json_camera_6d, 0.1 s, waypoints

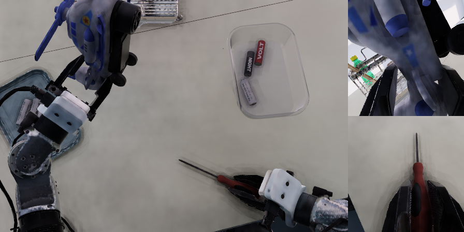R 107 118 693, -82 -23 52, 43 -85 30, 18. L -109 -77 614, 57 -81 12, 77 58 27, 40. Camera 700, 0 -33 -94
{"right": {"position": [0.107, 0.118, 0.693], "rotation": [-0.371, -0.473, -0.799, 0.429, -0.850, 0.304], "gripper": 0.018}, "left": {"position": [-0.109, -0.077, 0.614], "rotation": [0.285, 0.061, -0.956, 0.767, 0.584, 0.266], "gripper": 0.040}}

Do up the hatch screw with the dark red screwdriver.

{"right": {"position": [0.121, 0.102, 0.648], "rotation": [-0.471, -0.237, -0.850, 0.394, -0.918, 0.037], "gripper": 0.000}, "left": {"position": [-0.109, -0.077, 0.614], "rotation": [0.289, 0.067, -0.955, 0.763, 0.586, 0.272], "gripper": 0.000}}
